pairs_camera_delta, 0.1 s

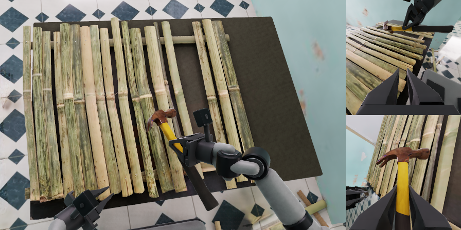R 7 78 803, -75 -15 64, 66 -15 74, 26. L -169 202 745, 64 -39 67, 64 75 -17, 18. Camera 870, 16 -35 -92

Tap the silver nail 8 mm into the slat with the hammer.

R: position x=-2 y=-35 z=+18 rotation rx=+8.0 ry=+11.2 rz=-0.7 grip=-26 | L: position x=-17 y=+2 z=-18 rotation rx=+0.1 ry=-0.4 rz=-0.6 grip=+2
